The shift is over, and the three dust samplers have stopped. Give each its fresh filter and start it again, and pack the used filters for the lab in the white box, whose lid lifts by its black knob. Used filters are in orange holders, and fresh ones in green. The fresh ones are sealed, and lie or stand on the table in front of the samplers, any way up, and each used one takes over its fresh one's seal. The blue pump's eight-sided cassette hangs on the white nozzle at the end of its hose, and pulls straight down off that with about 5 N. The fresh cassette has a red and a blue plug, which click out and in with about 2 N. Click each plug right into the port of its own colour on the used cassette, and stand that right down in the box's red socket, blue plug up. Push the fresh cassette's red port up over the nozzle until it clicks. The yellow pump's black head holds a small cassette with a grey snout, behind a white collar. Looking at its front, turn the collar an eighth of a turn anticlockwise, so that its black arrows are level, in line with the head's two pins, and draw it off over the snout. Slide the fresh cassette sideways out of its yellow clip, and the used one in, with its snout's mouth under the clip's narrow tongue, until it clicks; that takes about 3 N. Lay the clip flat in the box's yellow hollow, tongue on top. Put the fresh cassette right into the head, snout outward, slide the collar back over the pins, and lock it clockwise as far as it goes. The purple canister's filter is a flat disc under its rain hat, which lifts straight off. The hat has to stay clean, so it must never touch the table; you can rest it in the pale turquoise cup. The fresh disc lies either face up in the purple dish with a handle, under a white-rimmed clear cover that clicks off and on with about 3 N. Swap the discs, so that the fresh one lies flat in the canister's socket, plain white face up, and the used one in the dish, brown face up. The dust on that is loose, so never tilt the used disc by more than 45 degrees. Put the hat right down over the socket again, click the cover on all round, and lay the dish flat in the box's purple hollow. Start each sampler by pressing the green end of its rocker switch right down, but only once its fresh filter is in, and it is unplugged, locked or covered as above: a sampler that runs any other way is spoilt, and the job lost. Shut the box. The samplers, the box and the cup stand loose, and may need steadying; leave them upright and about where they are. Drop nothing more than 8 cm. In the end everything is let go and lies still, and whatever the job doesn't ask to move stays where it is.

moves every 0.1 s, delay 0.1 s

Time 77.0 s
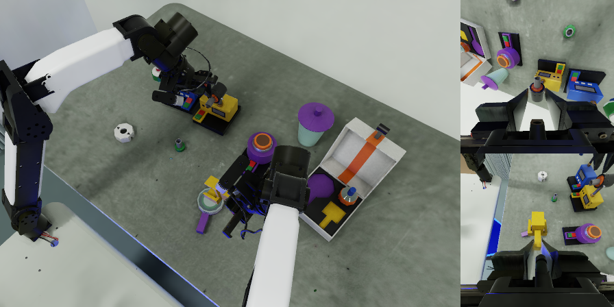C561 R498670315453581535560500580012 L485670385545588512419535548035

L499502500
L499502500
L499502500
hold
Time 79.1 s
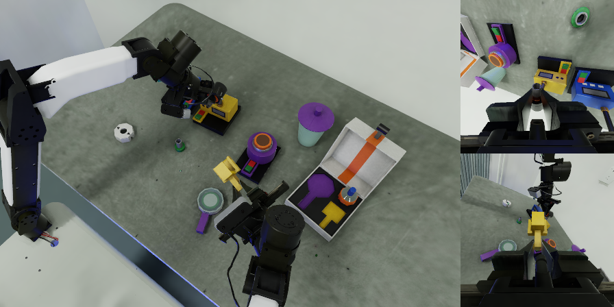C561 R503665322469537588574452547012 L489678387550584520421535550017

R504499501 L500500500500499500492
R502499501 L500501500500499501492
L497501496
L494501491
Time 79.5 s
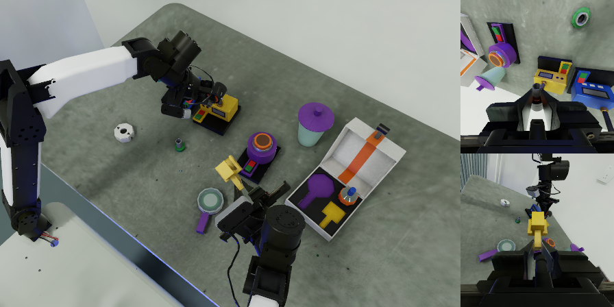C561 R503665322470537588575452545012 L489678387550584520421535550017

L491501485
L490500483
L493495475490498499490
L499486468482495497490
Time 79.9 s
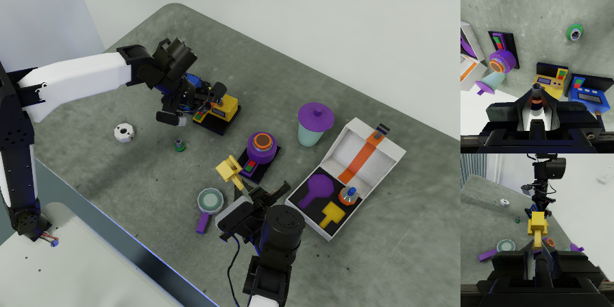C561 R504665322471537588575452545012 L485679382548585519419535548017

L504478453467492496490
L506472442457490495490
L506471435451489495490
L506472433448488496490
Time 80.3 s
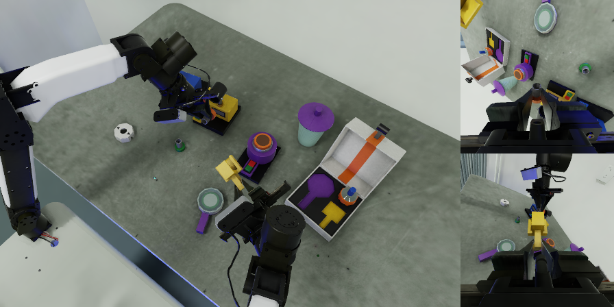C561 R504664322471537588575452545012 L487670366553585491418553521017

L507470434448488496490
L508467436449488495490
L507469447457490495490
L508471458465492495490
